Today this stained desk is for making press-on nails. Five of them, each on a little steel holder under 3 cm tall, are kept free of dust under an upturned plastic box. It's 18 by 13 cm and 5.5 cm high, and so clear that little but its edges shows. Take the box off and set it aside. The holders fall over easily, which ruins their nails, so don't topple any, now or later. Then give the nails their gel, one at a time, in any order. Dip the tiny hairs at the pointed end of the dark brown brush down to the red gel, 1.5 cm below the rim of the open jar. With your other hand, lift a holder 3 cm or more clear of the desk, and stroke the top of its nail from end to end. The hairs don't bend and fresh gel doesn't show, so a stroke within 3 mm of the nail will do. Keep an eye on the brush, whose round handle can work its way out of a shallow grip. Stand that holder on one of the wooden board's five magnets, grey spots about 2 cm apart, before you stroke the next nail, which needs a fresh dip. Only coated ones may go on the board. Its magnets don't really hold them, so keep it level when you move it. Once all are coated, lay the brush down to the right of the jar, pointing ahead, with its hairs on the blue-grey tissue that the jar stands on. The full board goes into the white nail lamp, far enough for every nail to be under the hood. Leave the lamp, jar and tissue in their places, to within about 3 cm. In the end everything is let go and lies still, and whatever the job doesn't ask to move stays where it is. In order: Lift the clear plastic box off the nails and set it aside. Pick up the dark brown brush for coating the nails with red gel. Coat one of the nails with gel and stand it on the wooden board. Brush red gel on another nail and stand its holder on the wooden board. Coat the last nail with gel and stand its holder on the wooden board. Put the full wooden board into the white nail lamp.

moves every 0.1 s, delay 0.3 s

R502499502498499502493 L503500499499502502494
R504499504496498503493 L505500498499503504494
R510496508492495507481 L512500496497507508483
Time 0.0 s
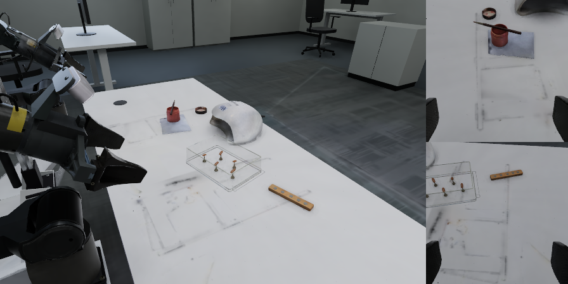C530 R468558345571556542552498414098 L399561468572561533540502408097

R516492513488492509484 L518499493496511511485
R522489517486488509475 L525497490496515512477
R525488521485485507482 L529495489496516512483
R529488524486483505475 L534495487496517511475
R532488524486482503482 L538496486496518511482
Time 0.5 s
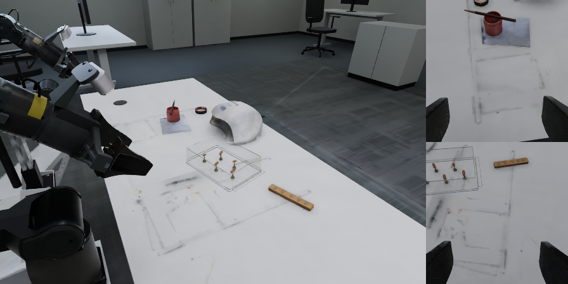C530 R471558348562568539557495418071 L401563467566570526533503406074

R533491524488481502474 L542497484497518510476
R532493525491480501482 L544498484498516509483
R525495519494485500492 L535498489499511506492
R523497518495486499484 L536500489499510505483
R524499518495486500484 L539503487499512505484
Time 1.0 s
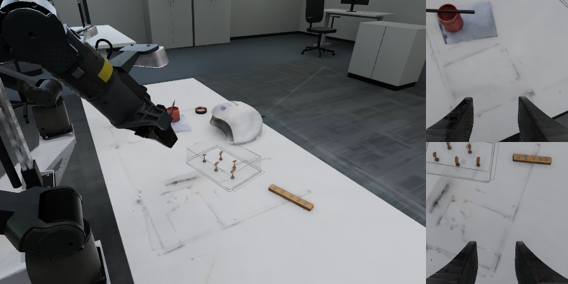C530 R481555357545581537576487437028 L415563462555583505507501400034

R524500518495486500494 L540503485498512505492
R525502519496485500492 L541505485498512504492
R526505519496485500492 L542506484499511503492
R526506519497485500500 L543508484499511502500
R526509519497485500500 L543510484499510502496
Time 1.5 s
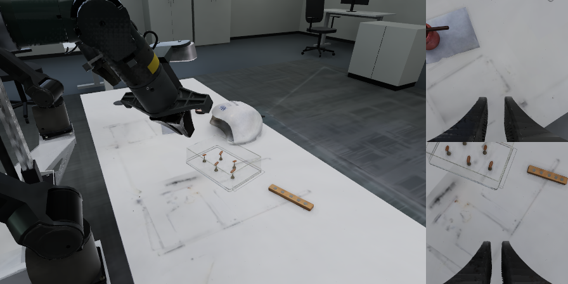C530 R489556364535585539587485454008 L427565458547588497494500400014

R527512520497485500500 L543513484499510502500
R526514519497485500500 L542513483499509501500
R526516520498485500500 L542515483499509500500
R526519521498485500500 L542516484499508500500
R526520521498485500500 L541517484499508500500
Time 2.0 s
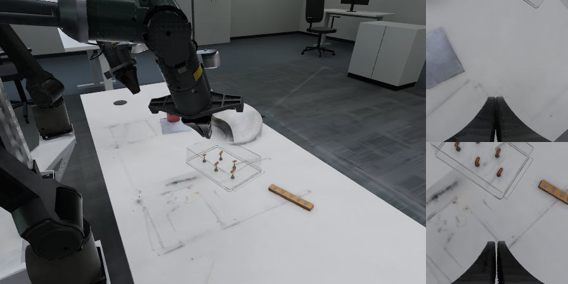C530 R499562372522589539596487477000 L444571453538592490478498402000

R527523521499484500500 L540518484499507500500
R527525521499483501500 L539520484499507499500
R526527521500484501500 L539520485499506499500
R525528521500485500500 L538521485500506498500
R525530521501485499500 L537521485500506498500
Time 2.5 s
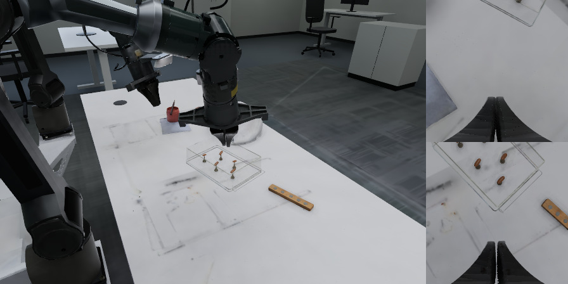C530 R507570378512591539599489496000 L458579448534593486469497405000

R525531521501485499500 L536521485500506497500
R518521516501489499500 L526514489499504498500
R516518515501490499500 L524512490499503498500
R515517514502491498500 L523511490500503497500
R515518514502491498500 L523512490500503497500
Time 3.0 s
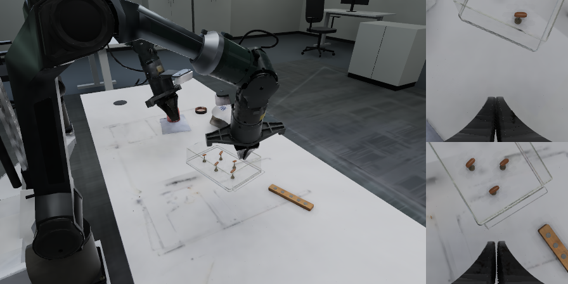C530 R517585387500592540598492520000 L473590443533593483460497408000

R513517512502492499500 L520510490500503497500
R511513511501493499500 L517508491499502498500
R509509509501495499500 L514506492
R507507508501496499500 L513504493
R506506507501496499500 L512504493499501498500
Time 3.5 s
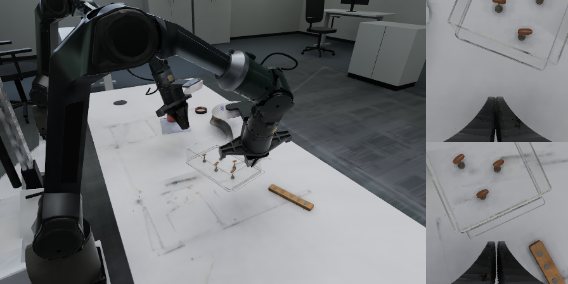C530 R523593391495591541595491531000 L480595441534592482457498410000

R505506507501496499500 L511504493
R505507507501496499500 L511504494500502498500
R506507507501497499500 L511504494
R505505506501497499500 L509502494
R504502505 L507501495
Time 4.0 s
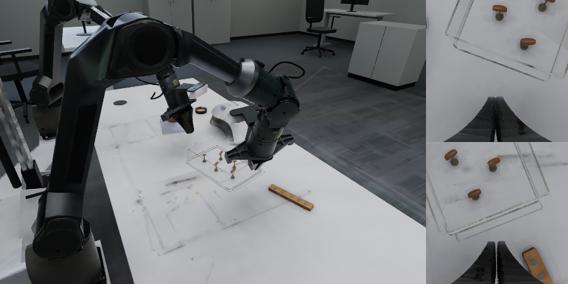C530 R525596392494591541593490535000 L483598440534592481456498410000

R502500504 L505499495
R502499504 L505499496
R502499504 L505499496
R502499504 L504499496
R501500503 L503499497
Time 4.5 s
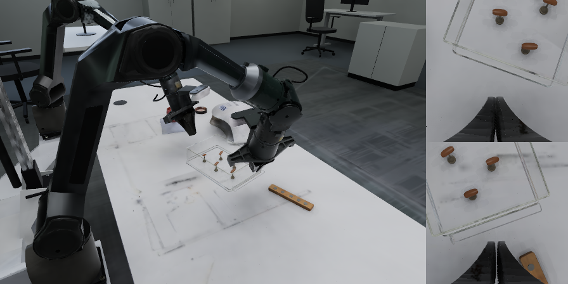C530 R526598393493591541592490538000 L485599439534592481455499411000

L502499498
hold
hold
hold
hold
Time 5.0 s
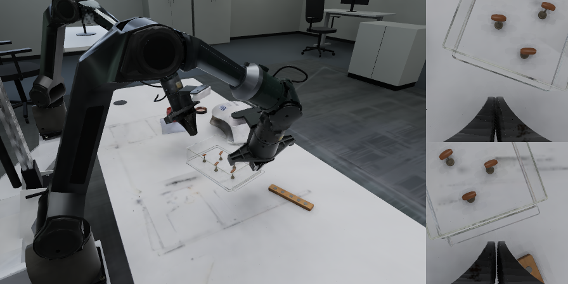C530 R526598394493591541592490539000 L486599438535592481454499411000

R499504502 L502505498
R498509504 L504509497
R496515507 L507513494
R494518507500501501500 L509514493
R493518506 L508513494
R492514506 L508509494
R491509505 L507505494
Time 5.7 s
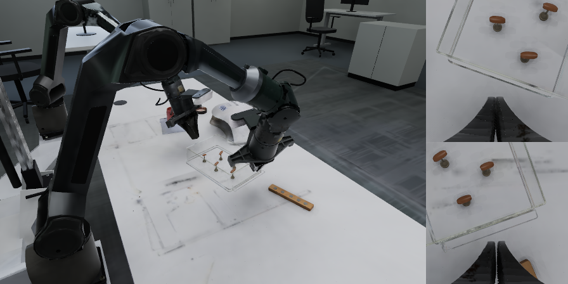C530 R526600396494591542591488539000 L488602437535592481454499411000

R491507504 L506503494
R491505504 L506501495
R491504504 L506500495
R489503505 L505499494
R486503505 L504498493
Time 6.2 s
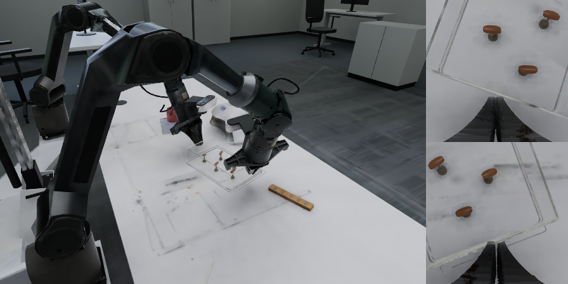C530 R525604399494590542592488538000 L490605434535592481454499411000

R484503505500499503500 L505498492
R483503505500498504500 L504498492
R483502505499498504500 L504497492
R482501505500498505500 L504496492
R482501505500498505500 L504496492
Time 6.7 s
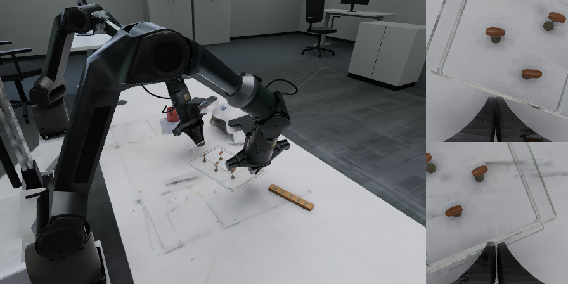C530 R527605399499591542592485536000 L492606434534592482455499411000

R483501505500498505500 L503496492
R483501505500498504500 L503496492
R483501505500498504500 L503496493
R483501505500498505500 L503497493
R483495504500497505500 L503491493
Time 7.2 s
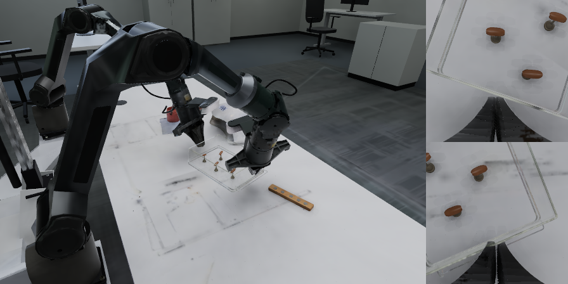C530 R527605399499591542592484536000 L492606434533593482455499411000

R483490504500497505500 L503486493
R483478505500498505500 L503474493
R484468505500497505500 L504463493499501497500
R486461505500497504500 L506453494499501496500
R486460504500497504500 L507448494499501495500
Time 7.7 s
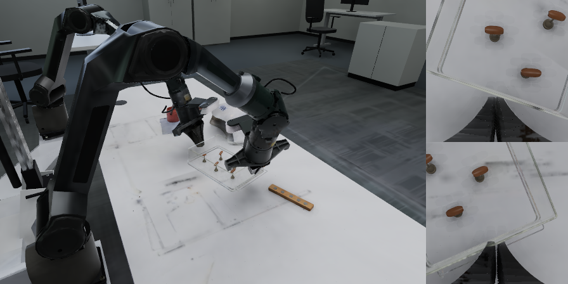C530 R526604399499591542592485536000 L491606434532593482455498411000

R485467503499498504500 L507454495499500494500
R485475503499498505500 L507461495498499494500
R485486503499498505500 L508471495498499494500
R486493503500498504500 L508478495498499495500
R486496504500497504500 L509481496499500494500
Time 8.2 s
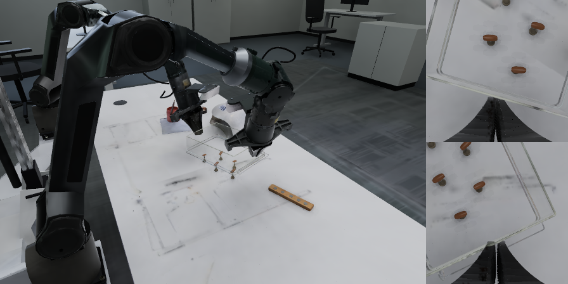C530 R526590400499591542592484536000 L490595434530594482453498412000

R486496504500497504500 L509482496499500494500
R486497504500497504500 L509483496498499494500
R487497504500497504500 L509483496498499494500
R488497504500498503500 L509485496498499494500
R488497504500498503500 L509485496498499494500
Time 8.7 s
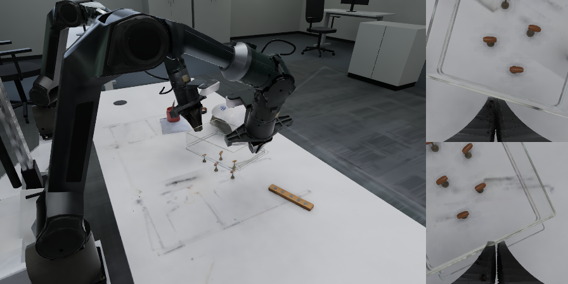C530 R526588400498591542592485536000 L490593434529594482453498412000

R488498504500498503500 L509485496498499494500
R488498504500498503500 L509486496498499494500
R488499504500498504500 L509486496498499494500
R488499504500498504500 L509487496498499494500
R481499504500498504500 L504487496498500494500
